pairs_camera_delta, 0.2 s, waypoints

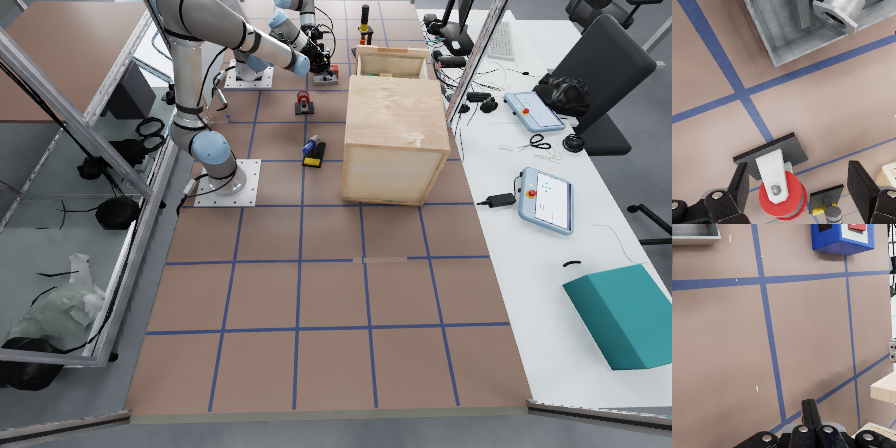R -25 -701 1325, 69 37 63, 72 -24 -65, 0. L -124 -788 1437, 6 92 39, 95 7 -31, 70. Camera 996, 2 -48 -88

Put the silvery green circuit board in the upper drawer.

R: position x=+82 y=-26 z=-20 rotation rx=-6.9 ry=+23.1 rz=-1.9 grip=+1 | L: position x=+19 y=-92 z=+64 rotation rx=+11.8 ry=+12.3 rz=+8.2 grip=+1
